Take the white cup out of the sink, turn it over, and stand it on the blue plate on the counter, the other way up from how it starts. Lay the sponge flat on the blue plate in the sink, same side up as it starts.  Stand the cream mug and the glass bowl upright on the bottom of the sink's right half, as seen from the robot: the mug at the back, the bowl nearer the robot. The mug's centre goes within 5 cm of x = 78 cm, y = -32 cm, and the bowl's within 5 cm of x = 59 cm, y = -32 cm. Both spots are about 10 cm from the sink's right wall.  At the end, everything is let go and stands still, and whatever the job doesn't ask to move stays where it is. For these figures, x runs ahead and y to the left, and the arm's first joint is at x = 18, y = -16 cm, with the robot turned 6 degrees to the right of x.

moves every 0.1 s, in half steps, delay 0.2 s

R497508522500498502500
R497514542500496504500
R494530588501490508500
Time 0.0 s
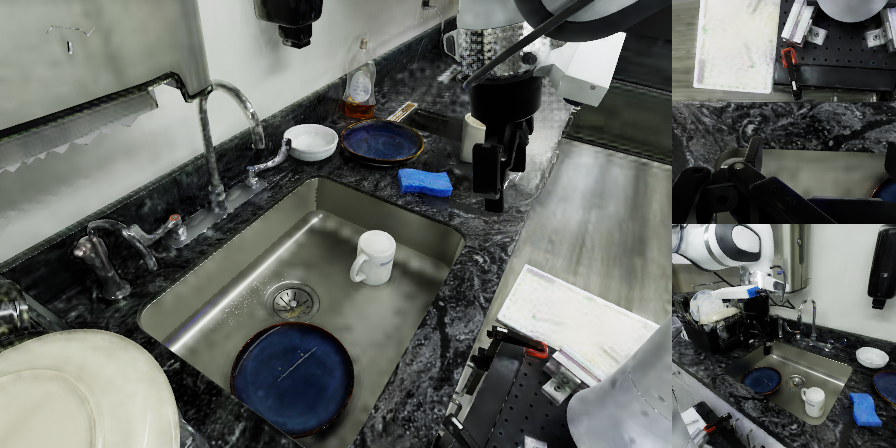C540 R560576357530595496446513417088e632485292

R491542628501486512500
R490552656500484514500
R491556670498482514500
R488556678498482514500
R483554683499480512500
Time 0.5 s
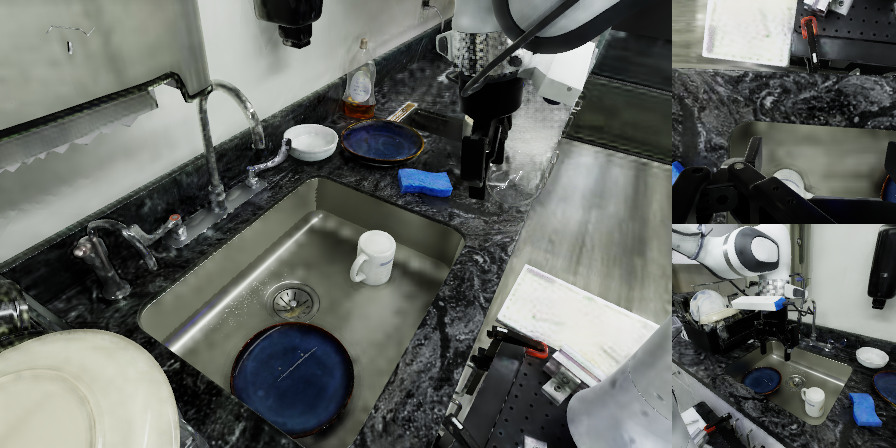C540 R559583376522598499451510413088e625482299

R483554685499480512500
R483554687501480510500
R481556687501480512500
R479558685498480514500
R477558683496480514500
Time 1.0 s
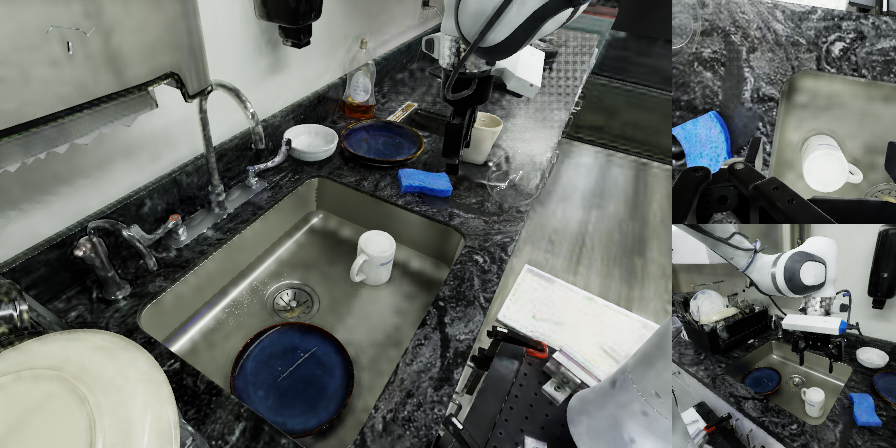C540 R557594408512599501461506408088e610480316

R479558683496482514500
R479552667499484512500
R481546651499484510500
R483534617499488508500
R484524589501490506500
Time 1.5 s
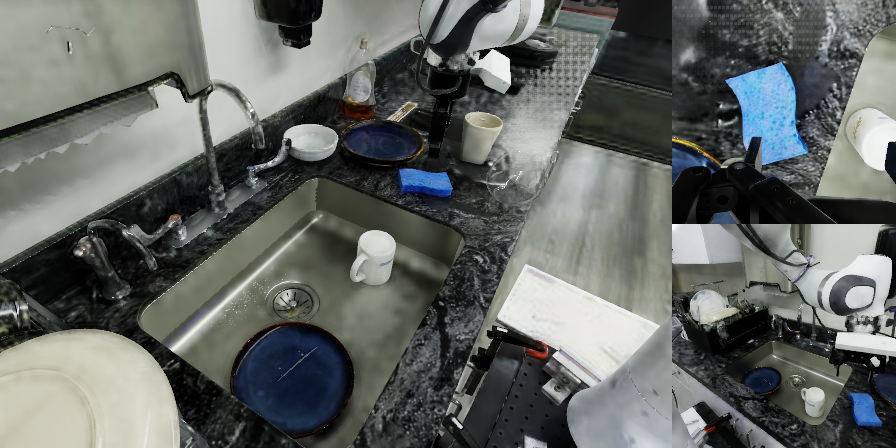C540 R555604436503600500470500405088e594485335

R485512559502494504500
R488502537502496504500
R489496523
R492494515
R494496513
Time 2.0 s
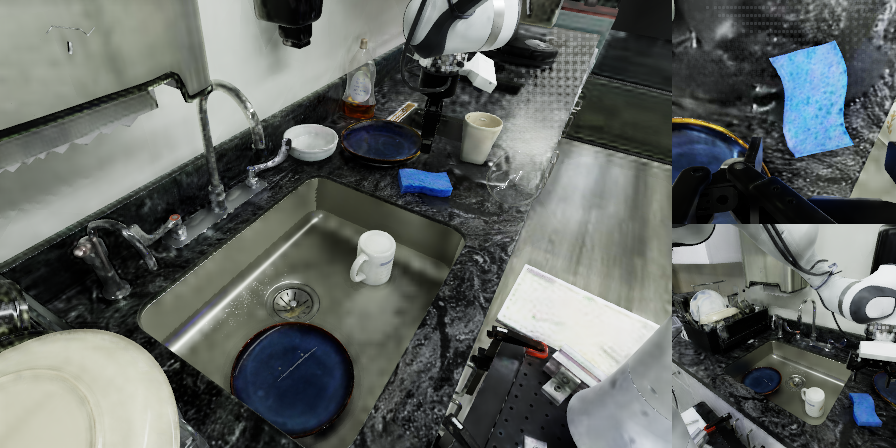C540 R554607445502600500473500404088e588490343

R495496511
R497498510
R497500506
R496502504
R496502500
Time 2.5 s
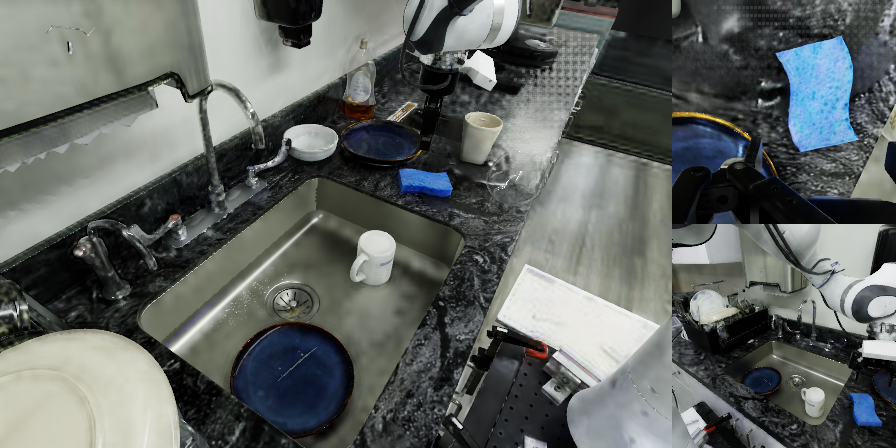C540 R553606447500600500474500404088e588490344

hold
hold
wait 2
R507518495500496500500
R511536489500492500500
R518564484500488500500
